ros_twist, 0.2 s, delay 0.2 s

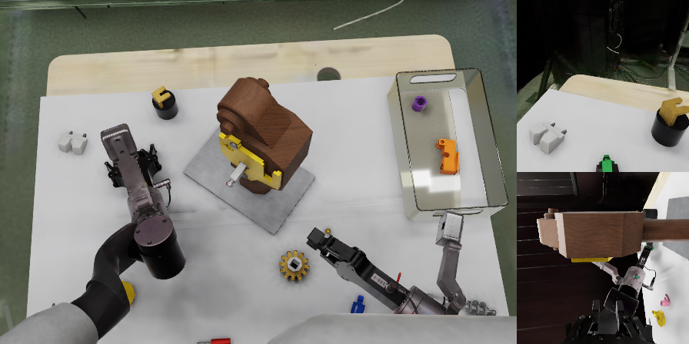R 269 -25 199, 63 77 -6, -5 -3 -100, 20. L 477 288 13, 80 33 -50, 38 -93 -1, 12. Camera 112 64 964, 32 -1 -95, -3 -100 0

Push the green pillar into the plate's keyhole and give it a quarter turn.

right_twist: {linear: {x: 0.000, y: 0.000, z: 0.000}, angular: {x: 0.00, y: 0.00, z: 0.00}}
right_gripper: {position: 0.021}
left_twist: {linear: {x: -0.008, y: -0.006, z: 0.123}, angular: {x: -0.06, y: 0.00, z: -0.05}}
left_gripper: {position: 0.000}
